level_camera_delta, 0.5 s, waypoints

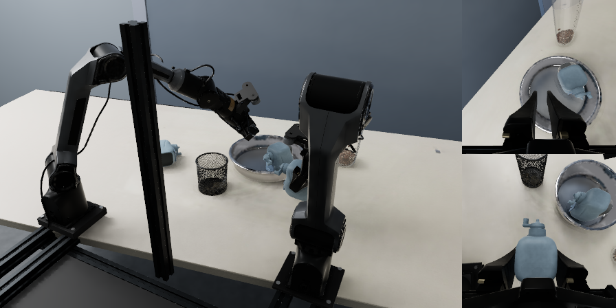R 170 550 808, -38 89 24, 52 -1 85, 58. L 65 519 1044, 61 66 43, 32 29 -90, 19. Camera 649, 0 50 86, 100 0 0

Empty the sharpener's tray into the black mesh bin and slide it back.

R416413508528468514460 L467454415585594502499
